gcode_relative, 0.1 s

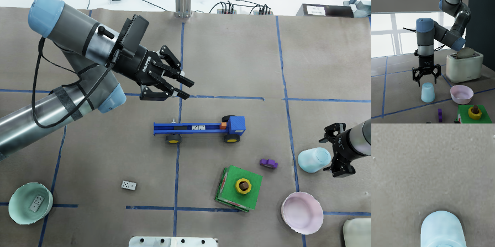R 368 -451 87, 0 0 -100, -100 1 0, 84. L 459 -22 321, -26 -87 -42, -96 28 0, 29. Camera 195 -22 807, 35 0 -94, 2 -100 1

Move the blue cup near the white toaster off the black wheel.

T1 G91 G1 X-0.1 Y0.0 Z-0.9 A0.0 B0.0 C0.0 S82.9
T2 G91 G1 X0.0 Y0.0 Z0.0 A0.0 B0.0 C0.0 S28.6
